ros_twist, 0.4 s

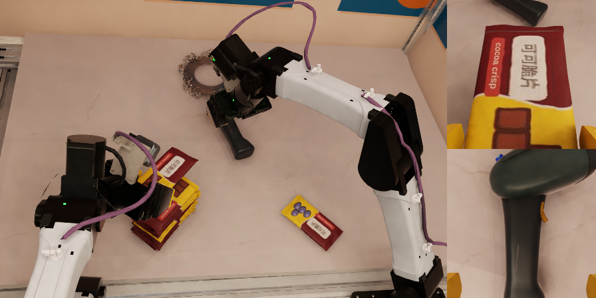R 425 -1 110, 43 1 -90, 32 -94 14, 71. L 216 185 149, 53 -64 -55, -64 -73 23, 65. Camera -239 205 887, 58 -18 -80, -10 -98 14

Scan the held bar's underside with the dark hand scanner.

right_twist: {linear: {x: -0.003, y: -0.005, z: -0.008}, angular: {x: 0.02, y: -0.02, z: 0.00}}
right_gripper: {position: 0.071}
left_twist: {linear: {x: 0.054, y: -0.003, z: 0.052}, angular: {x: -0.53, y: 0.35, z: 0.08}}
left_gripper: {position: 0.024}
